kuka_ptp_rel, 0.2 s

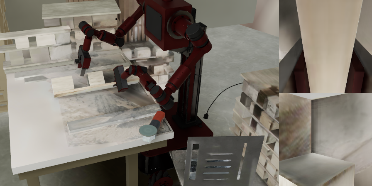R joints 153 -113 -96 -58 -20 112 17, 564 -105 159, 24 -16 -96, -8 -99 14, 85. L joints 36 74 6 -105 -35 41 78, 362 -19 54, 16 -70 -70, 5 71 -70, 16. Camera 1002 1906 1270, -33 -78 -54, -92 39 0

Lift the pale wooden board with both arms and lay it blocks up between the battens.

R: PTP_REL {A1 0.41, A2 0.22, A3 0.20, A4 -1.22, A5 0.06, A6 1.47, A7 -0.88}
R: GRIP(91.9)
L: PTP_REL {A1 3.65, A2 -3.11, A3 -1.04, A4 1.55, A5 1.12, A6 -8.99, A7 2.55}
L: GRIP(0.0)
